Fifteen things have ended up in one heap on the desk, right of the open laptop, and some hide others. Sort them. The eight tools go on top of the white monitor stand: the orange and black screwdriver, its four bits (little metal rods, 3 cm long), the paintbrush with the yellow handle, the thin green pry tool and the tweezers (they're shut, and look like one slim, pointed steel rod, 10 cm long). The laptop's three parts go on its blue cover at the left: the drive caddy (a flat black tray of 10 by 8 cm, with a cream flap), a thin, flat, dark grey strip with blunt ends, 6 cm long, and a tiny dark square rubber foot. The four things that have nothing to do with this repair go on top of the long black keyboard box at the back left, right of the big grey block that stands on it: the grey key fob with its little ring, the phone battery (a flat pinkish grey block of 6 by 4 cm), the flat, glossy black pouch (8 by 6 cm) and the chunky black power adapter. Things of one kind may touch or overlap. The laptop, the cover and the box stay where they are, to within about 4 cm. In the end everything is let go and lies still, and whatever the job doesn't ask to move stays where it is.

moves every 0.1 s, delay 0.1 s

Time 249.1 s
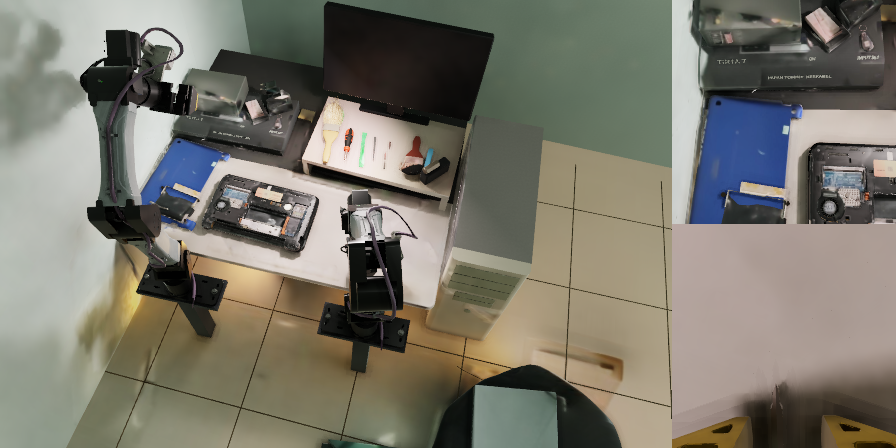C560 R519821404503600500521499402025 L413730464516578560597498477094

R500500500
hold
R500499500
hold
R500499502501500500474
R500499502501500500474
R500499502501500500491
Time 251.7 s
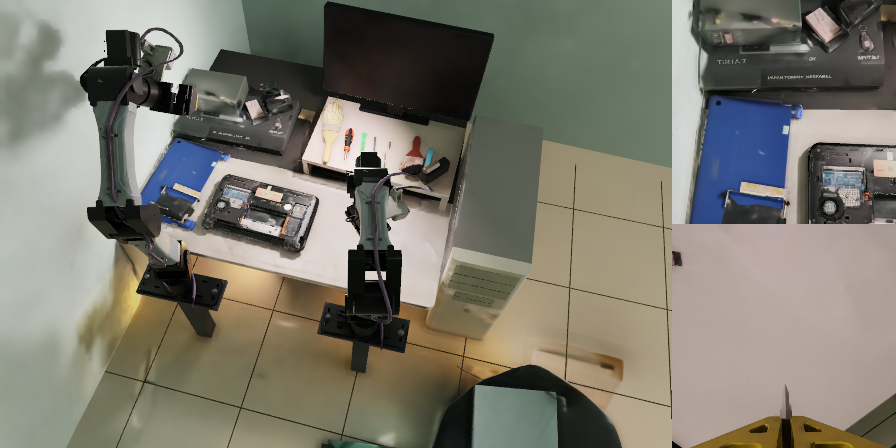C560 R522795414503600507551504414003 L413730464516578560597498477094

R501497503
R502497504
R501497504
R501497504
R501497504
R501497504
R501497504
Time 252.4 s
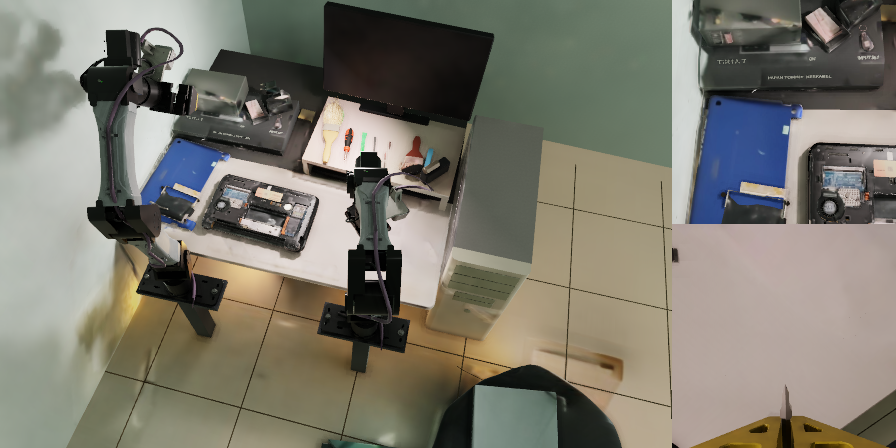C560 R522795414503600506552504415003 L413730464516578560597498477094

R501497503
R501498502
hold
hold
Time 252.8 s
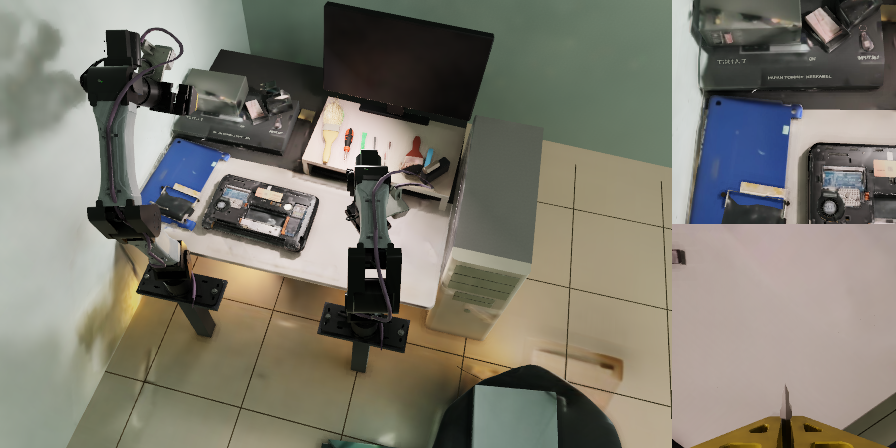C560 R522794415503600506553504415003 L413730464516578560597498477094

hold
R503499508500497500498
R506499517501495500498
R509499529501491500498
